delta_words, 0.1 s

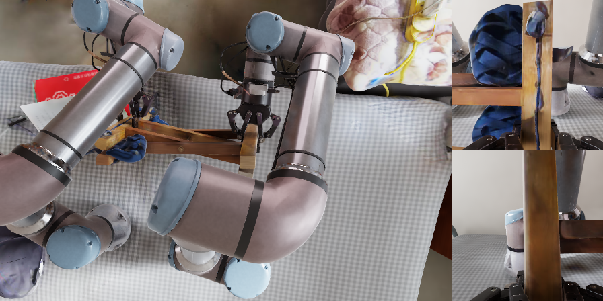R 14 808 -3, -12 23 -97, -99 2 13, 37. L -314 808 54, -12 33 -94, -99 2 14, 35. Camera 995, -6 100 -2, 100 6 0

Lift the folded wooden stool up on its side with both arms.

R right 2 up 1 away 17 tipnear 12 tipleft 2 close 23 L right 2 down 2 away 17 tipnear 12 tipleft 1 close 21
